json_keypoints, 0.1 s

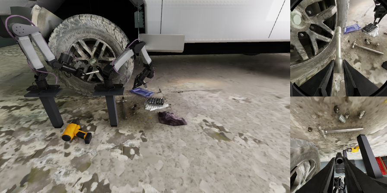R 254 -404 227, -18 61 -77, -98 -21 6, 21. L 236 29 364, 62 -53 -57, -72 -67 -16, 22. Camera -878 -454 789, 86 -4 -51, -4 -100 0
{"right": {"points": [275.6, -477.7, 319.1, 274.3, -399.8, 225.5, 234.4, -408.5, 227.8]}, "left": {"points": [161.2, 93.5, 432.8, 221.1, 15.5, 361.0, 251.0, 43.5, 367.6]}}

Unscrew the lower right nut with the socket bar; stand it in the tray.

{"right": {"points": [272.2, -509.9, 313.8, 261.8, -450.6, 209.6, 242.6, -456.2, 210.2]}, "left": {"points": [165.7, 81.4, 460.3, 248.8, 32.3, 388.3, 260.1, 48.0, 393.4]}}
